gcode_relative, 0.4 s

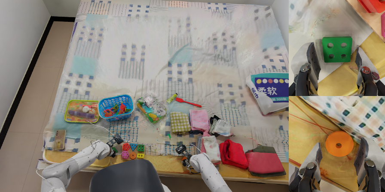R 285 -349 15, 23 15 -96, 51 -86 -1, 55. L 378 160 16, 17 -22 -96, -79 -61 0, 60. Camera 55 -38 1428, 47 -3 -88, -6 -100 0

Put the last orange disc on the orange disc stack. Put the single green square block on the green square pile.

T1 G91 G1 X-0.8 Y0.0 Z-0.4 A-0.3 B-0.3 C-0.1 S37.9
T2 G91 G1 X-0.2 Y0.1 Z-0.9 A0.2 B0.3 C0.1 S43.4
